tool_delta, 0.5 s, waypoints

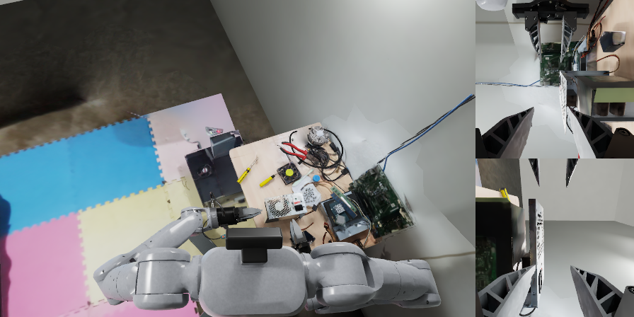R 219 1095 213, -25 -1 97, 1 -100 -1, 39. L 95 1097 262, 99 0 16, 0 100 0, 39. Camera 1268, 1 92 40, 100 -2 0

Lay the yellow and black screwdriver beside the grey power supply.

R499504496501500499501 L500494497501496499501
